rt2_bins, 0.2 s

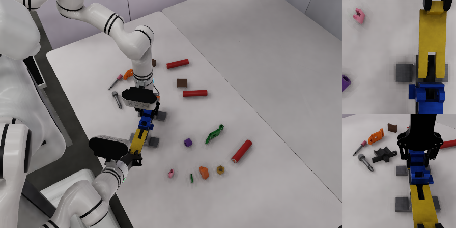R 232 -102 102, 50 54 -67, 73 -68 -1, 18. L 346 17 86, -1 0 -100, -73 68 1, 34. Camera 115 -540 935, 29 50 -82, 86 -51 0

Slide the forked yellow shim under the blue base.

0 132 130 126 125 130 128 245 128 128 131 125 130 130 169
